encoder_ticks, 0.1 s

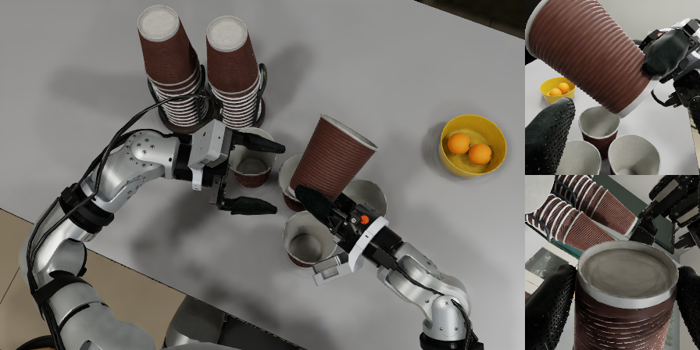R joints -30 -42 14 -9 -53 -48 14, 302 7 256, 35 93 -12, -46 28 84, 65. L joints -34 62 -19 -9 -67 28 -49, 295 62 275, 24 -97 -7, -97 -24 9, 78. Camera 67 -16 961, 31 13 -94, 38 -92 0
1707,1574,2204,1944,1440,1500,2207,65,1664,2751,1836,1951,1283,2366,1487,78

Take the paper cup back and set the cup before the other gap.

1747,1576,2177,1844,1077,1512,2016,62,1492,2753,1761,2057,1209,2602,1471,78
